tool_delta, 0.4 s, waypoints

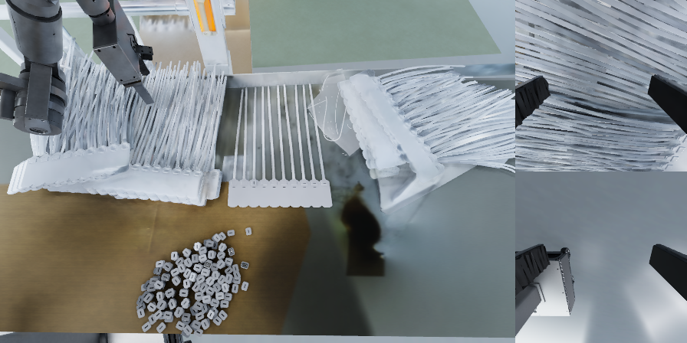R 42 446 -540, 1 100 1, 33 0 -94, 96. L -292 437 448, 3 100 1, 29 0 -96, 96. Camera 556, -1 91 42, 100 1 0

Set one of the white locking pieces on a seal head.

L571607468498522515500
